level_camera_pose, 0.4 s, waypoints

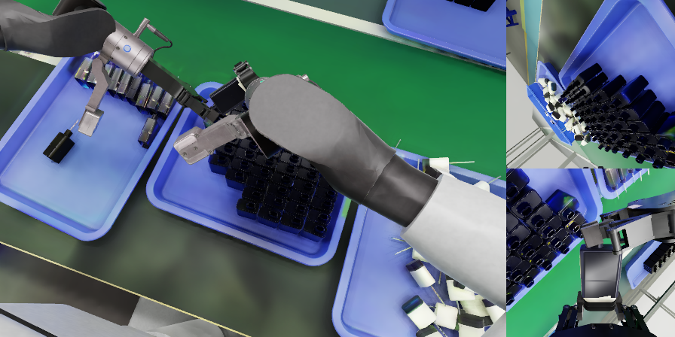R -4 562 368, -16 74 66, -54 -62 57, 37. L -73 594 326, 76 52 -39, -16 74 66, 11. Camera 763, 0 94 35, 100 0 0
R499641342484574566446438557037 L482648332576552461484574566011

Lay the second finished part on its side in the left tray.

R499641342484574566446438557052 L482648332576551461484574566000
